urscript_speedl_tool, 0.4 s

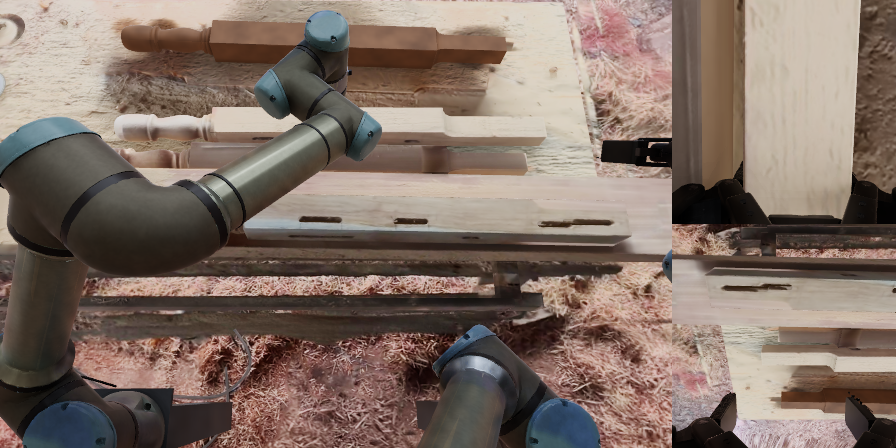R 416 582 314, 0 87 49, -100 0 0, 87. L -7 968 577, 0 100 0, 0 0 100, 67. Camera 1008, 1 94 33, 100 -1 0

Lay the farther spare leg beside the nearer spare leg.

speedl(in_tool([0.000, 0.000, 0.000, 0.00, 0.00, 0.00]), a=5) # right
rq_move(1) # right
speedl(in_tool([0.000, 0.000, 0.008, 0.00, 0.00, 0.00]), a=5) # left
rq_move(177) # left
